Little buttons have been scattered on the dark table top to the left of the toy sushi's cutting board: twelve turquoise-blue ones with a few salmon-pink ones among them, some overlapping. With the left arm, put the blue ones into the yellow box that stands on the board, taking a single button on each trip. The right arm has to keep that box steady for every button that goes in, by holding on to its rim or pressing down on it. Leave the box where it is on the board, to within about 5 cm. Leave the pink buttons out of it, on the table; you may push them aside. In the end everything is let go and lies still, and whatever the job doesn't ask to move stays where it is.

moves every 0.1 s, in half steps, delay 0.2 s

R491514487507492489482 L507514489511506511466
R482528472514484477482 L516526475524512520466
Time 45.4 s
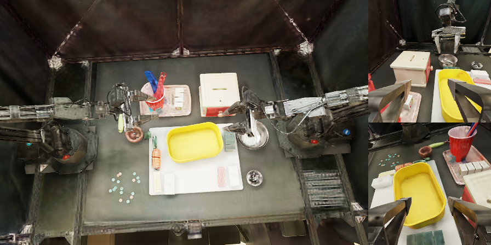C569 R533707328413549501490483402054 L475692336596520518482498598051

R475530460519478471490 L523528462530518525478
R476530454521474472500 L526524456530520525495
R478526452518472473500 L524520458530522525500
R480524448516470475500 L522518458530522523500
R483524446510470475500 L520516458532524521500
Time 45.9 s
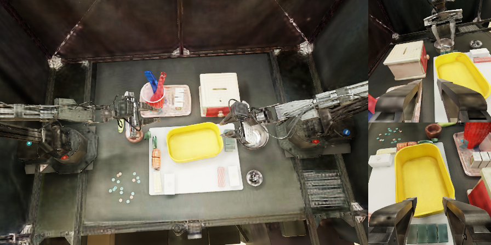C569 R531716321425567495503496400040 L478700330593536512496477597023

R487524441510470475500 L518516453530526521500
R489522437508470477500 L516512451528526521500
R494522433508468477500 L512512451528528521500
R492508457505478486500 L510508451528530521500
R490494479502490496500 L508508451529530519500
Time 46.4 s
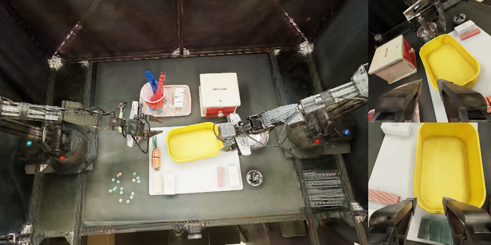C569 R531725307445583486528502404040 L480708320585553505523455586023

R488488495 L506506448529532519500
R488486497 L504506448527534518500
R488486497 L502506448523532518500
R488486497 L501504446519530518500
R488484497 L499502446519532518500
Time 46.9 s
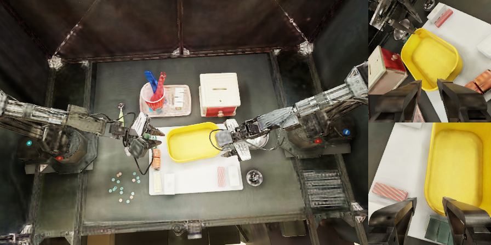C569 R531725306448584485530502405040 L479713311575566499551443564023

R490488497 L495502445521532516500
R488484497 L493502445521532516500
R488486497 L493500445523536514500
R488486497 L491500447521538514500
R486484495499498506500 L488500449521536514500
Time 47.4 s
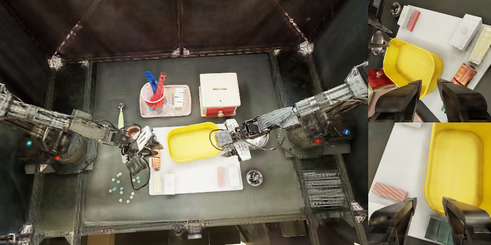C569 R531725306448584485530502405040 L476716300562578494574444537023

R488486497 L485500446519536516500
R488486497 L485500446519538514500
R488486497 L483500446517538514500
R488486497 L480500448517538514500
R488486497 L478500448517538514500
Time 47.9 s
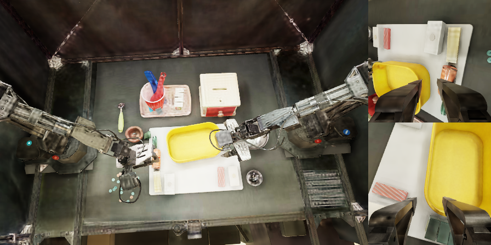C569 R531725306448584485530502405040 L472719292550586492587451508023

R490488497 L476500448515538513500
R490488497 L474502450515540513500
R490488497 L472502449515540513500
R490486497 L472506451513540513500
R488486497 L470506449513540513500
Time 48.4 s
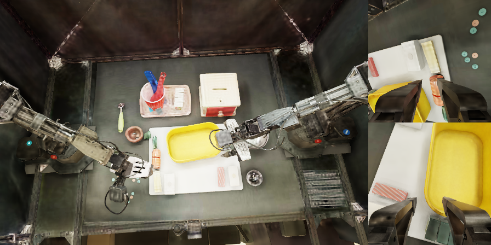C569 R531725306447584485530502405040 L465723283535593492590464475023

R488486499 L468508451511542513500
R490488497 L466508453511542513500
R488486497 L466510455511542513500
R490486497 L464512455511542513500
R490486497 L462514457511542515500
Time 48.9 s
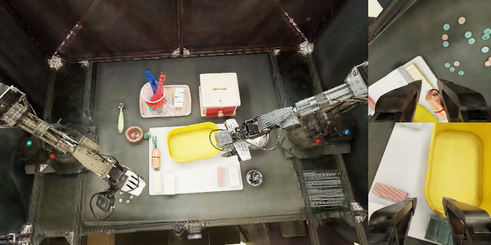C569 R531725306447584485530502405040 L456728274519598494578481441023

R490486497 L461516459509542515500
R490488497 L459518460509542515500
R490488497 L459516460507542515500
R490486497 L459516462507540513500
R490486497 L465512467505534510500
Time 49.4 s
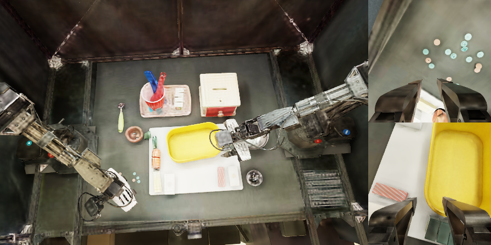C569 R531725306447584485530502405040 L447734267505600499557496418023

R490488497 L470510471503528510500
R490488497 L484502481501516506500
R490488497 L495504486498508502500
R490488497 L499506488
R490488497 L499510490
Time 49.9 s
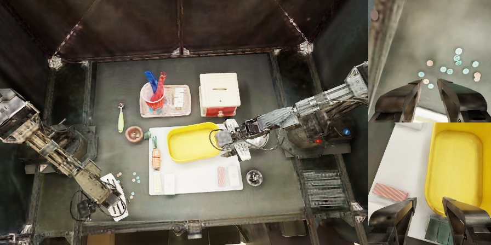C569 R531725306447584485530502405040 L443737264499600502545502411023

R490488499 L499510492
R490488499 L496512496
R492490497 L494512495
R490488497 L494510495
R490488499 L494504495
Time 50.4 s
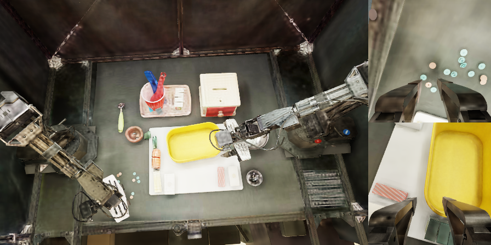C569 R531725306447584485531502405040 L443740263499600501544501410023

R492488497 L496500496
R492490497 L496496496
R490488497 L494496495
R492490497 L496494496
R492488497 L496496498
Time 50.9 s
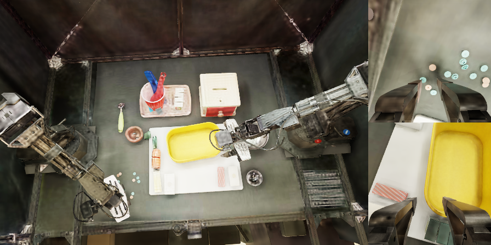C569 R531725306447584485531502405040 L443742263499600501544501410023

R492490497 L494496495
R490488497 L494496495
R492490499 L496494496
R492490497 L496494496
R492490497 L494494495
R492490499 L494496497
R492490499 L494496495
R489494491 L501504486
R484498481 L508512479
R476510480 L508510479
R471516483 L506504480
R473516492 L501504488
R478506494 L499500492
R480502494 L499500494
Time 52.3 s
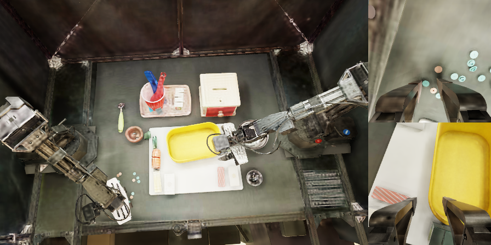C569 R528729303447584485531502405040 L444744261499600501544501410023

R482504494 L499502494
R483504492 L497504494
R482504494 L499504494
R482504494 L499504494
R480504494 L499504492
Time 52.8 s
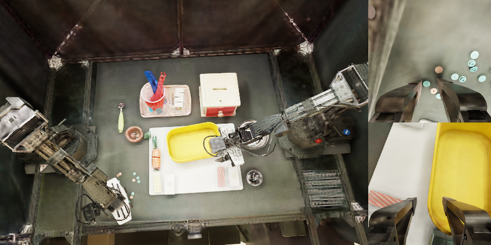C569 R526732303447584485530502405040 L444744261499600501544501410023

R482498494 L499506494
R486492495 L499504492
R490490495 L499504494
R490490495 L497506494
R490488497 L499504492
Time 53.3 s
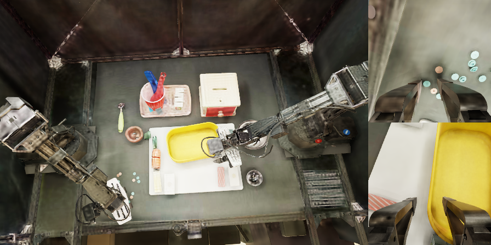C569 R525734302447584485530502405040 L444744261499600501544501410024

R490488495 L497506494
R490490497 L497506494
R492490497 L497506494
R492490497 L499506494
R490488495 L499504494
R490488497 L499504492
R490488497 L499504492
R492490497 L499504492
R490490497 L499506494
R492490497 L499504494
R492490497 L497506494
R490488497 L499504492
R490490497 L497506494
R492490497500498504460 L498506496500500500477
R490488497500498504460 L499504492500500498477
R490490497500500504474 L495500492498500500489
R490488499500500504494 L497502494498502500492
R494492497500500502495 L495502494498502500492
R492492499498500502495 L497502494498502500492
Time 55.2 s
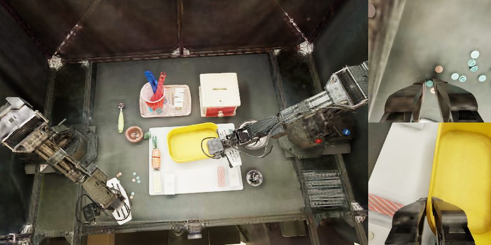C569 R525734302447583485531502405005 L445744261500600501544501410010

R492490499 L497502494
R496498500 L497502494
R500502502500502500495 L494504495
R502506504 L494504495
R502504504 L497502494
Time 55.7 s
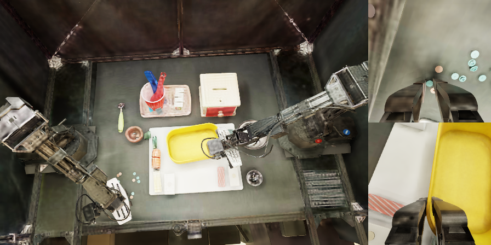C569 R524733302447583484532503405005 L445744261500600501544501410010

R502504502 L495502494
R502504502 L497502494
R504504502 L495502494
R502502504 L494502495
R504504504 L494502495
R504504504 L497502494
R504504502 L494502495
R504504504 L495502494
R504504504 L495502494
R504504502 L497502494
R504504504 L494502495
R504504504 L495502494
R502502504 L495502494
R504504502 L494502495
R502504502 L496468496
R504504502 L496432498500504500492
L515400511498508500492
R504504504 L536384523496508498492
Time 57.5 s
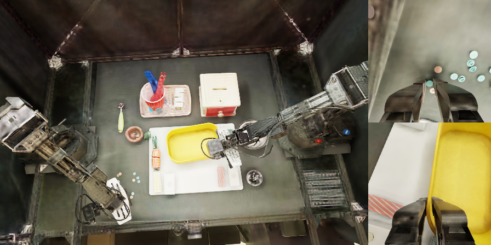C569 R524734302447583484532503405005 L444741262498600502544503410010

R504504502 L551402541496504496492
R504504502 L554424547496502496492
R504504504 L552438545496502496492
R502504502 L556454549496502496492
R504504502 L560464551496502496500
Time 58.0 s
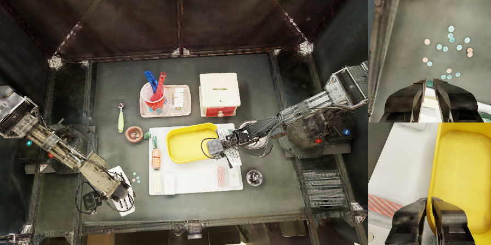C569 R524734302447583484532503405005 L454725272498600502539503408000

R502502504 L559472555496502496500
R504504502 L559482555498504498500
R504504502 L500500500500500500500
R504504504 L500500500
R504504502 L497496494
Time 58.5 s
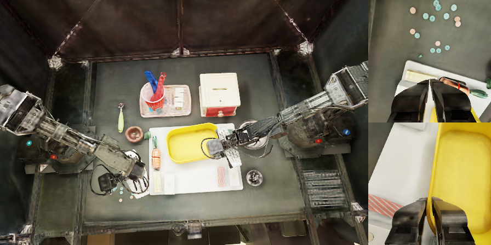C569 R524734302447583484532503405005 L463723282498600502539502408000

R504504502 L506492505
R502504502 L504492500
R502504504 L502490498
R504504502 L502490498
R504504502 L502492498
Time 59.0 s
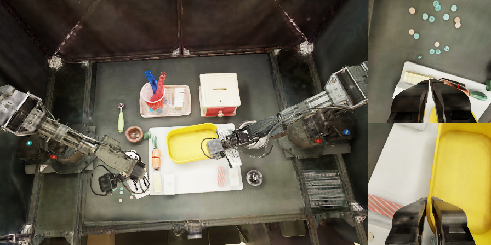C569 R524734302447583484532503405005 L462724281498600502538503408000

R504504502 L475490490498504498519
R504504502 L445492481498506498519
R504504502 L432490478498506498514
R504504502 L426494474496508496500
R504504504 L422498475496508496500
R502502504 L436498478496506496500
R502502502 L434506478498506498500
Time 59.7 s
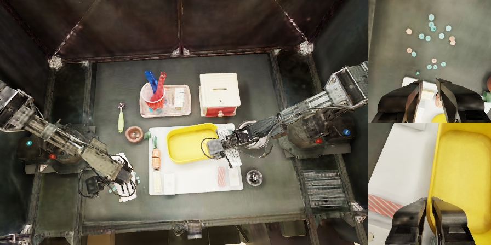C569 R524734302447583484532503405005 L447725277498600502534502406020

R504504502 L430514478498506498500
R502504502 L437512481498506498500
R504504502 L439522481498506498500
R504504504 L445528483496506498500
R504504504 L451530484496506498500
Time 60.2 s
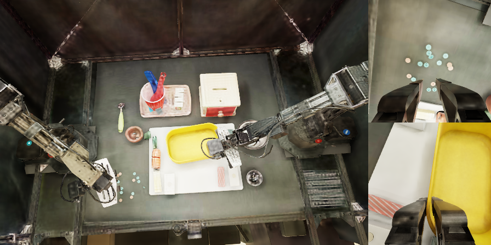C569 R524734302447583484532503405005 L434730274499600502531502405020

R504504504 L467518489
R504504504 L481518492498504500500
R504504502 L486522495
R504504502 L488526495
R502502504 L488524495
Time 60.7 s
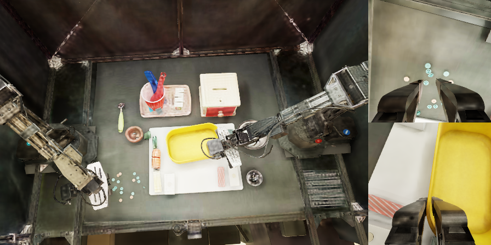C569 R524734302447583484532503405005 L429735272500600501529501404020

R504504502 L490520495500502500500
R504504502 L490516497
R504504502 L490516497
R502502502 L492516497500504500500
R504504502 L492514495
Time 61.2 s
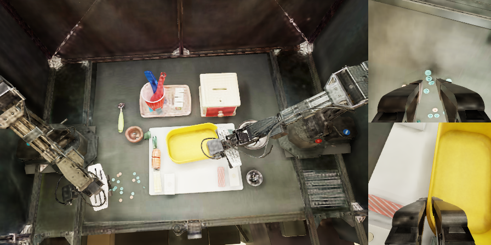C569 R524734302447583484532503405005 L428740272500600501528500404020

R504504502 L492510497
R504504502 L494502497
R502502504 L494500499
R504504504 L496498500
R504504504 L496500500
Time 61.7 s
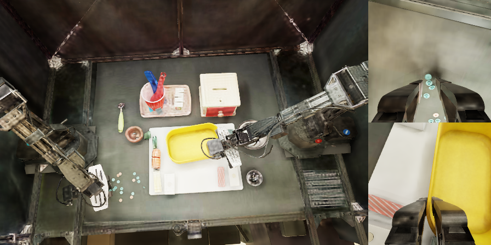C569 R524734302447583484532503405005 L428742272500600501527500404020

R504504504 L496500500
R504504504 L496498498
R504504504 L496498500
R504504502 L494498499
L496498500
R502502504 L496498500
R502504502 L496498498
R502502504 L496498498
R504504502 L494504495
R504504502 L492510495
R502502504 L493508493
R504504504 L492512495
R504504502 L494514497
R504504504 L494510497
R502502502 L494504499
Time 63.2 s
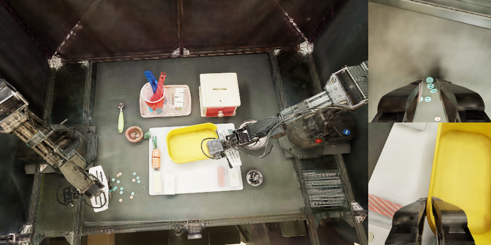C569 R524734302447583484532503405005 L428744271500600500527500404020

R504504502 L494502499
R504504502 L494502499
R504504504 L492502499
R504504502 L494502499
R502502504 L496500498
R504504504 L496500498
R504504502 L496500498
R502502504 L496502500
R504504502 L494502499
R504504504 L494502499
R504504502 L494502499
R504504502 L494502499
R502502502 L496500498
R502502504 L496500498498500500480
R504504504 L494502497498500500480
R504504502 L494502499500500500492
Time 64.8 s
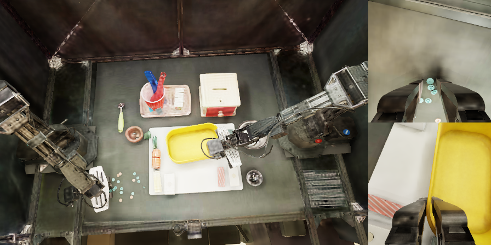C569 R524734302447583484532503405005 L428744271501600500527500404010

R504504504 L494500499500500500491
R504504502 L494500499500500500491
R504504502 L496466500
R502502502 L498432502
R502502504 L519400512498502500491
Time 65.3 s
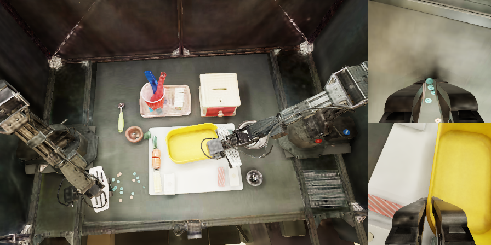C569 R524734302447583484532503405005 L427742272500600501527501404010

R502502504 L542384520
R504504502 L560404531
R504504502 L563430536
R502502502 L563446536
R504502504 L546460522
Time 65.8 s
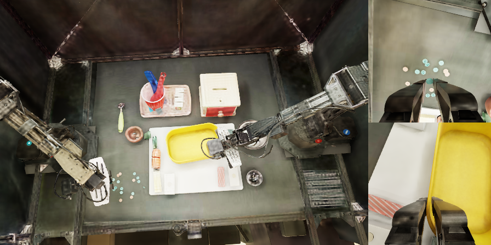C569 R524734302447583484532503405005 L437724278499600501526501403010

R504504502 L548474524
R502502502 L558484529498504498491
R504504504 L571486540
R504504502 L552488529
R504504502 L554490529
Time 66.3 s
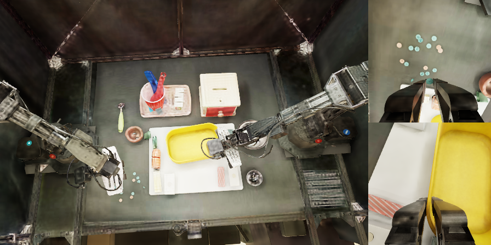C569 R524734302447583484532503405005 L448721285500600501525501403010

R502502502 L560492531
R504504504 L573490540
R504504504 L552490531
R504504504 L552490529
R504504504 L560488531
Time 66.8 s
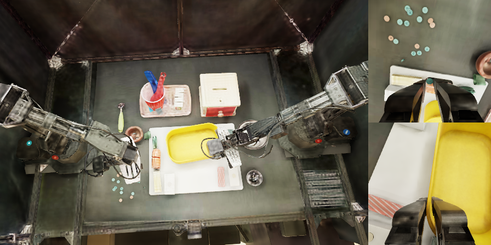C569 R524734302447583484532503405005 L460721293500600501525501403010

R502502502 L571488542
R502502502 L554488531
R502502502 L554488529
L562488531
R504504504 L571488540500502498491
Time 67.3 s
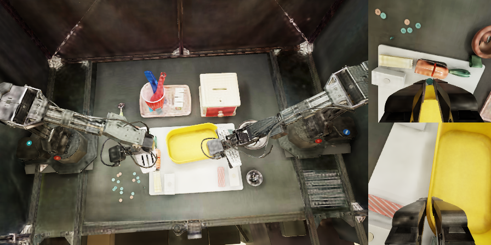C569 R524734302446583484532503405005 L470722300499600500525501403010

R502502502 L553486533
R504502502 L554486531
R504502502 L563486536
R504502502 L571486542
L553484533
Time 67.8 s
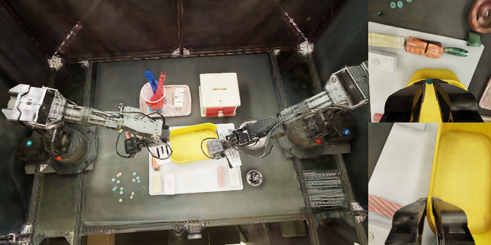C569 R524734302446583484532503405005 L483722307499600500524501403010

R504502502 L548500528
R504502500 L554514529
R504502502 L560522531
L544510528498502496491
L531512515
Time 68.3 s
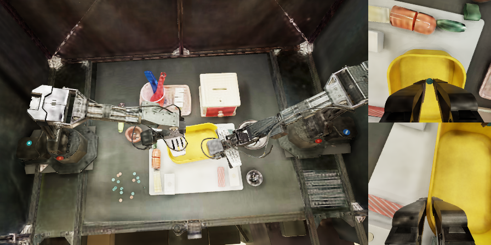C569 R524734302446583484532503405005 L495728316498600500524501403010

L520514506
R504502502 L514516501
L512512501
L508510501
L504506502
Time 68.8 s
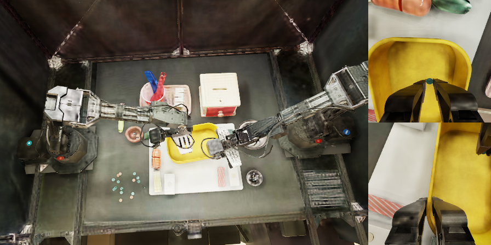C569 R524734302446583484532503405005 L499734317499600500523500403010

L504502504
L504502502
L504502502
L504502502
L502496500
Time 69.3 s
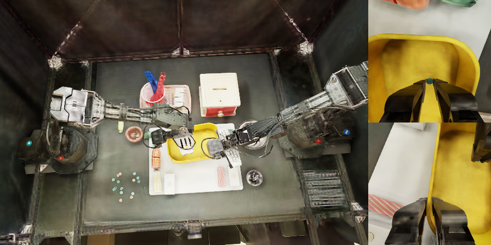C569 R524734302446583484532503405005 L499738318499600500523500403010

L502488500
L500486498
L500484500
L502486498
L502486498
L500486498
L502486500
L502484498
L502484500
L504484500
L502486498
L504484500
L502484500
L502484498
L502486500
L502484498
L502486500
L504486500500500496514
L504486500500500496511
L502486500500500498508
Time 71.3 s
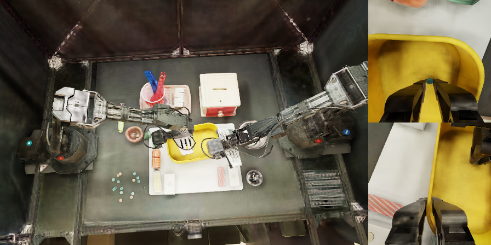C569 R524734302446583484532503405005 L499740318498600500523500403012

L502486500
L502486500
L504484500
L498446498
L493408493500504496500
L469384481501506494500
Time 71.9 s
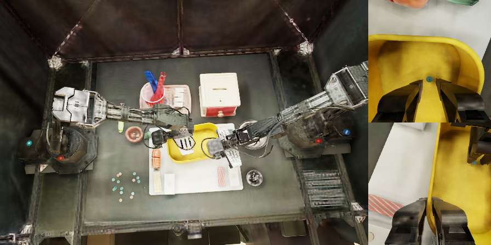C569 R524734302446583484532503405005 L498737318497600500523500403020

L441384465501506494500
L426422455501506494500
L422458449500506496500
L424480453
L449486467
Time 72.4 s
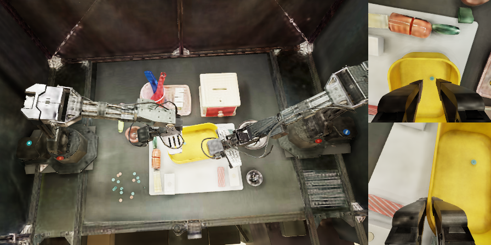C569 R524734302446583484532503405005 L485722311499600500520500402020

L447488467500504498500
L439490465
L429490458500504498500
L447492465500506498500
L447494467
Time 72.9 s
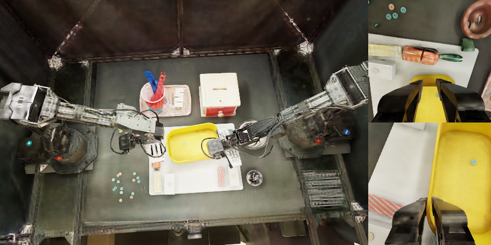C569 R524734302446583484532503405005 L473721305499600500519500402020

L437496466
L425496457500504498500
L447496467
L445498467
L436498468500504500500
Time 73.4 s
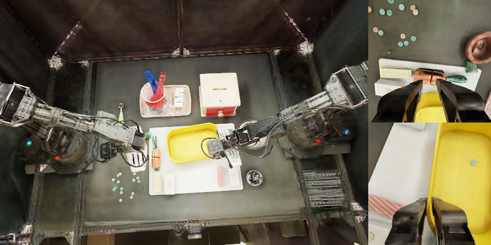C569 R524734302446583484532503405005 L460720298500600500516500401020

L425500459
L446500469
L444506469
L437514466500504500500
L427516460500506500500
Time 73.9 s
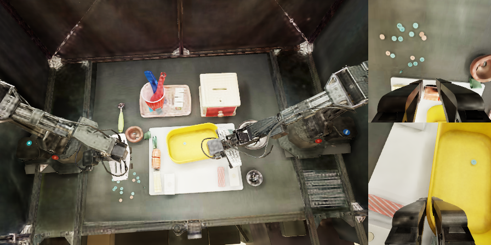C569 R524734302446583484532503405005 L447720292500600500515500401020

L446512469
L454528476
L452544474500504500500
L446554471
L458540478
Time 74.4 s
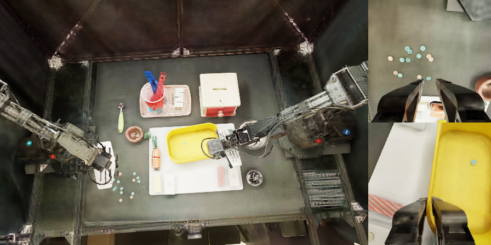C569 R524734302446583484532503405005 L435725286501600500513499401020

L475540488
L486542495502502502500
L490544497
L492540497
L492534497
